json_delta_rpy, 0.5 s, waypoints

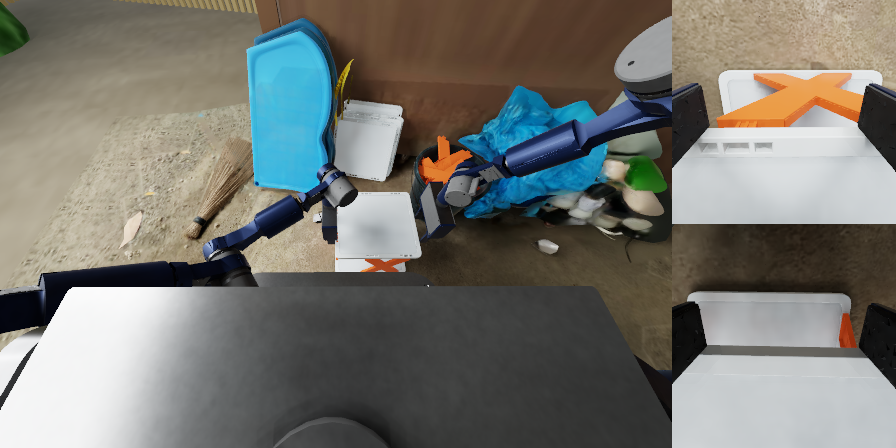R 477 -307 206, 2 1 -100, -100 -1 -2, 86. L 472 14 203, 2 -1 -100, 100 1 2, 86. Base. Camera 119 -2 903, 47 0 -88, 0 -100 0

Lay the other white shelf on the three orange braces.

{"right": {"position": {"x": 0.0, "y": 4.0, "z": -2.0}, "rotation": {"roll": 0.6, "pitch": 0.0, "yaw": 0.2}}, "left": {"position": {"x": -0.3, "y": -4.1, "z": -0.6}, "rotation": {"roll": -0.6, "pitch": 0.0, "yaw": 0.1}}, "base": {"forward": -0.3, "left": 0.3, "turn_left": 0.1}}
